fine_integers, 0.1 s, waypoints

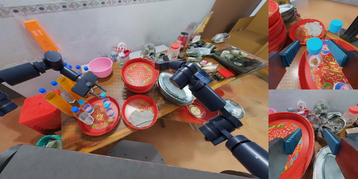R 763 -114 285, 81 31 -50, 37 -93 2, 44. L 477 267 204, -18 -80 -58, -97 25 -4, 57. Base. Head 7 53. Camera 154 11 715, 60 7 -79, 12 -99 0
76259,-11425,28512,-25325,-5062,-14722,4449,47736,26674,20368,13900,-18273,7622,5666,0,0,0,1177,9181

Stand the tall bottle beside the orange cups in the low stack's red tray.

76285,-11439,28495,-25250,-5023,-14710,4305,47789,26589,21311,13960,-18253,7651,5666,-1,1,-8,1174,9131
